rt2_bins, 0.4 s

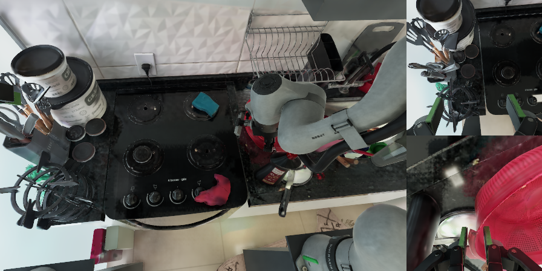R 390 -337 98, -4 -34 -94, 94 -34 8, 28. L 352 333 469, 49 0 -87, -3 -100 -1, 91. Camera 75 -15 790, 47 -9 -88, -10 -99 5

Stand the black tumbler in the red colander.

0 128 128 128 128 128 128 176 128 128 128 128 128 128 0
